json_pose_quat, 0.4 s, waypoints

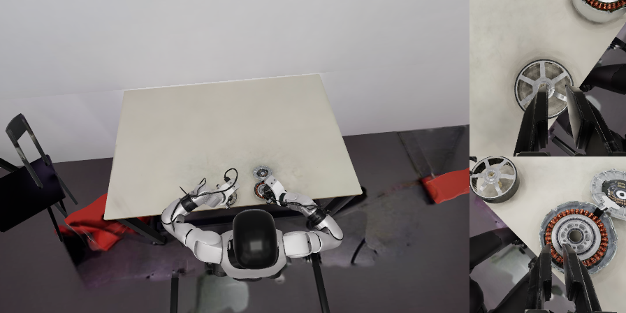R 255 -90 49, 44 59 -67, 71 -69 -14, 13. L 251 70 73, 35 -35 -87, -79 -61 -7, 17. Camera -123 45 1114, 48 0 -88, -5 -100 -2
{"right": {"position": [0.255, -0.090, 0.049], "rotation": [0.216, -0.854, -0.328, -0.342], "gripper": 0.013}, "left": {"position": [0.251, 0.070, 0.073], "rotation": [0.080, 0.864, -0.433, 0.243], "gripper": 0.017}}

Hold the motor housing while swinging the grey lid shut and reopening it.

{"right": {"position": [0.282, -0.119, 0.057], "rotation": [0.294, -0.867, -0.177, -0.362], "gripper": 0.014}, "left": {"position": [0.244, 0.026, 0.068], "rotation": [0.136, 0.828, -0.478, 0.261], "gripper": 0.018}}
